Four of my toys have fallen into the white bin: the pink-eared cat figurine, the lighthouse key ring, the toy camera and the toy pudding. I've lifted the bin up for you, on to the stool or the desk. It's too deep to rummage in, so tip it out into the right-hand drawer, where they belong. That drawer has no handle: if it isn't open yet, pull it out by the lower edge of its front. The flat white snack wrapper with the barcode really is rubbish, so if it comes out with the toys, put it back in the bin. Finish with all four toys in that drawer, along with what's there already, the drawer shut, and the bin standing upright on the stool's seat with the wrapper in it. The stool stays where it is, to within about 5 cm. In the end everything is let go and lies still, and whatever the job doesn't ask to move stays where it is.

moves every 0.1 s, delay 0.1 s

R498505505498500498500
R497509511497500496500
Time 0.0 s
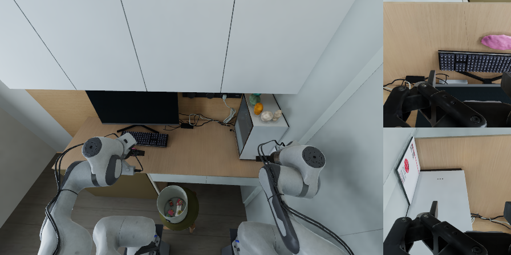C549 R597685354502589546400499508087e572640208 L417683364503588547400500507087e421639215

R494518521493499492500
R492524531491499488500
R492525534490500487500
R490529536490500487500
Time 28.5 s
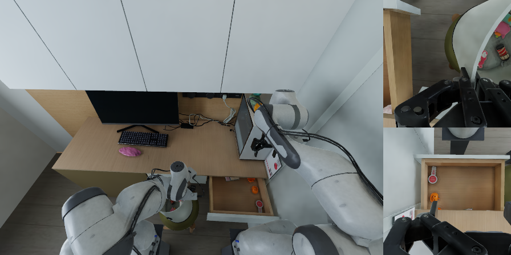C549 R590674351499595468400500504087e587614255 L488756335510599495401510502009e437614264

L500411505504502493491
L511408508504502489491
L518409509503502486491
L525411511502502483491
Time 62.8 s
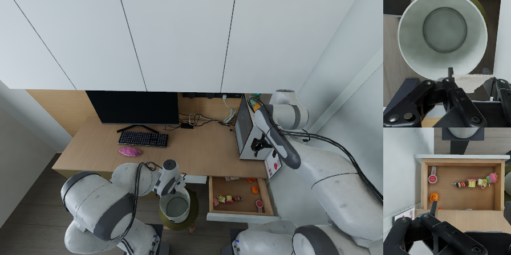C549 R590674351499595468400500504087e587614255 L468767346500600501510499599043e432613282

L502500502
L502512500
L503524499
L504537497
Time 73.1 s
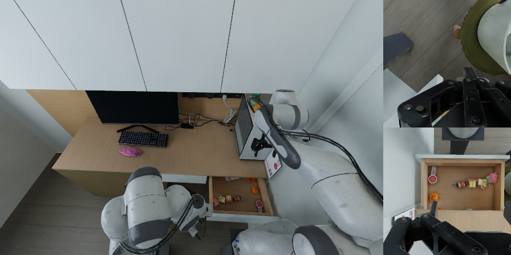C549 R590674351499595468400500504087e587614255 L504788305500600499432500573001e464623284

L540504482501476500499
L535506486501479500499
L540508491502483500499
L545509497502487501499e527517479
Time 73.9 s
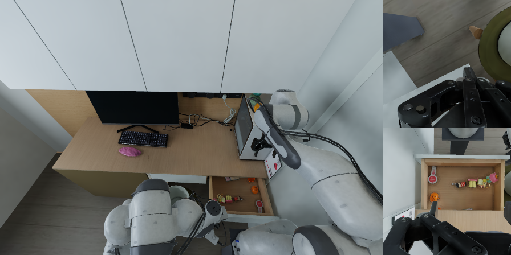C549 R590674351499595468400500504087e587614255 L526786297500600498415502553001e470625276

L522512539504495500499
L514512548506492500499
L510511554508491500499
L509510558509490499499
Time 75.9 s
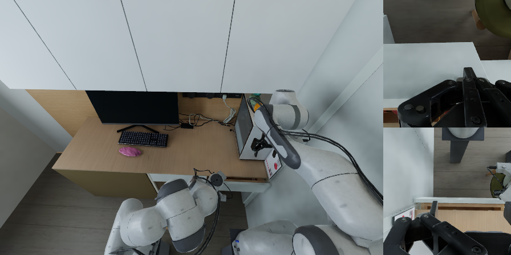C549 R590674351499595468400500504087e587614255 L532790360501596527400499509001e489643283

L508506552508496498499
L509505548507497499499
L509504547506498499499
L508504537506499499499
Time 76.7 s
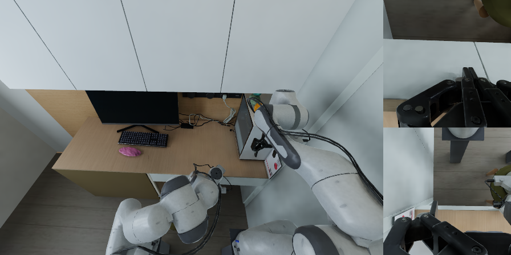C549 R590674351499595468400500504087e587614255 L532790371501596529400500504008e491647287

L497483474506501499540
L492471459506500499540
L490463458505499498540
L490459461504498497540
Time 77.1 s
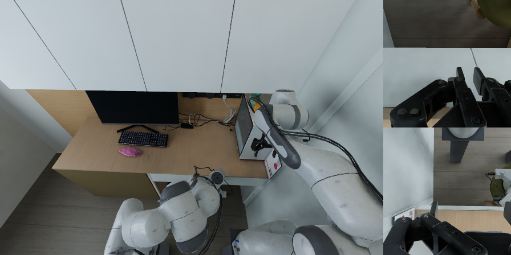C549 R590674351499595468400500504087e587614255 L531787364500595531400497506025e490644281

L492469476503498497540
L494479489502497497540
L496488499502497498539
L499492504502497498529
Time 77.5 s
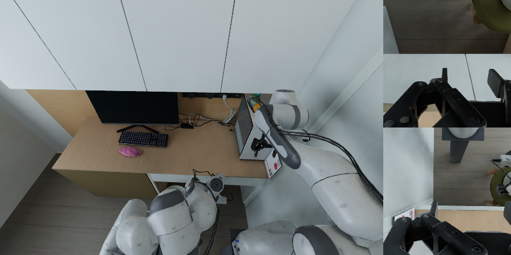C549 R590674351499595468400500504087e587614255 L529780355501595532400499506067e484638272

L501494505502498499520
L503495504502498499510
L504494504503499498500
L505494504503499498500
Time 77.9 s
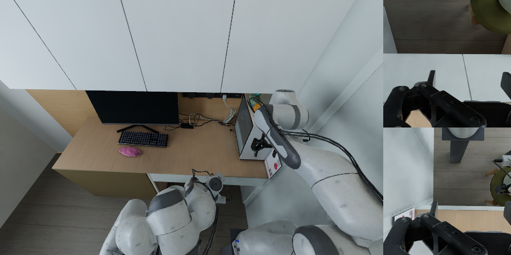C549 R590674351499595468400500504087e587614255 L528780355500595532400498506087e484637272

L505494504503499498500
L505494504503499498500
L505494504503499498500
L505494504503499498500
L505494504503499498500
L504495504503499498500
L503497503
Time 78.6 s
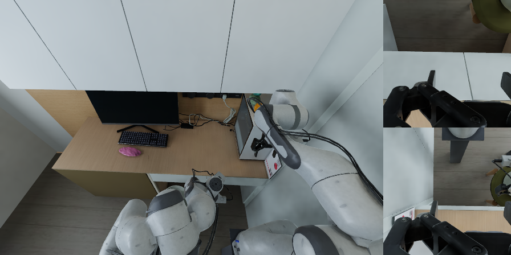C549 R590674351499595468400500504087e587614255 L529779355501594533400499505087e484637271

hold
hold
hold
hold
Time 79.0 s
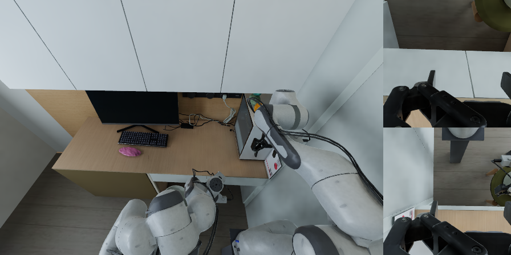C549 R590674351499595468400500504087e587614255 L530778356502594534400500504087e484637271

hold
hold
hold
hold
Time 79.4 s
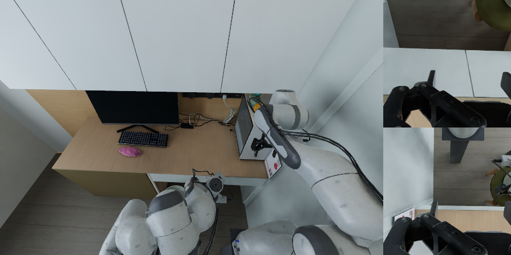C549 R590674351499595468400500504087e587614255 L529778356502594534400500504087e484637271

hold
hold
hold
hold
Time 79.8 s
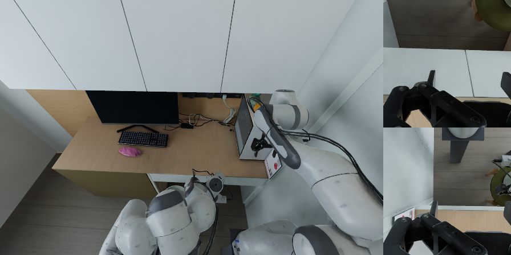C549 R590674351499595468400500504087e587614255 L529778356502594534400500504087e484637271

hold
hold
hold
hold
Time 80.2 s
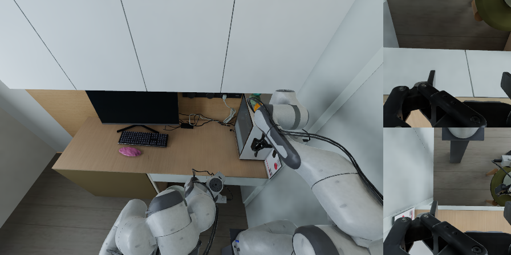C549 R590674351499595468400500504087e587614255 L529778356502594534400500504087e484637271

hold
hold
hold
hold
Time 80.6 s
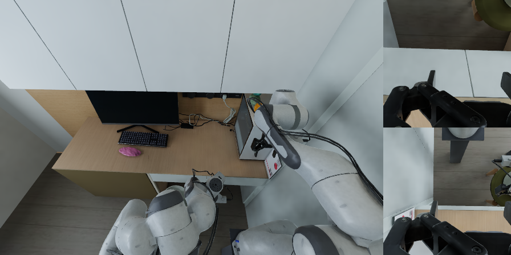C549 R590674351499595468400500504087e587614255 L529778356502594534400500504087e484637271

done
